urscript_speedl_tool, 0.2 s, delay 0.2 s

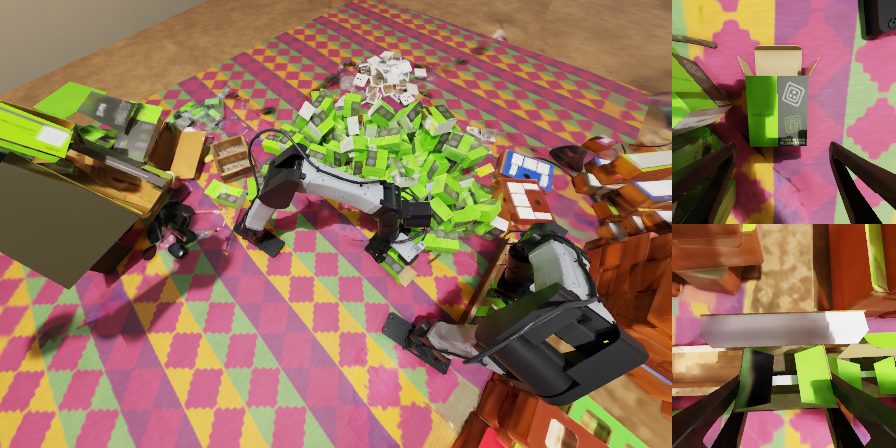R 504 600 73, 41 84 -36, -67 1 -74, 68. L 171 636 214, 19 96 -21, -72 -1 -70, 97. Camera 711, 0 90 44, 100 0 0

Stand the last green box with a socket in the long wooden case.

speedl(in_tool([0.013, 0.005, 0.039, 0.00, 0.00, 0.00]), a=5) # right
rq_move(84) # right
speedl(in_tool([-0.001, 0.001, 0.060, 0.00, 0.00, 0.00]), a=5) # left
rq_move(1) # left
